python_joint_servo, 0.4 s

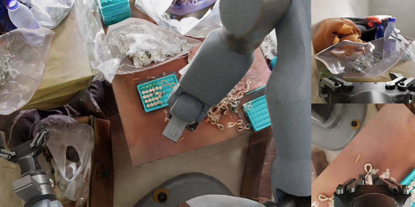R joints -126 -73 46 120 55 -20 -6, 291 -181 17, 0 -1 -100, 91 42 0, 15. L joints 75 -79 -32 -116 -9 25 6, 536 212 153, 95 -14 -28, -15 -99 -1, 103. Camera 168 -2 1117, 20 -13 -97, -56 -83 0
right.servo_j([-2.193, -1.269, 0.795, 2.095, 0.955, -0.351, -0.108])
right.gripper.move(0.015)
left.servo_j([1.313, -1.377, -0.554, -2.023, -0.163, 0.445, 0.097])
left.gripper.move(0.103)

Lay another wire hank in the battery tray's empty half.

right.servo_j([-2.215, -1.254, 0.805, 2.083, 0.942, -0.363, -0.111])
right.gripper.move(0.016)
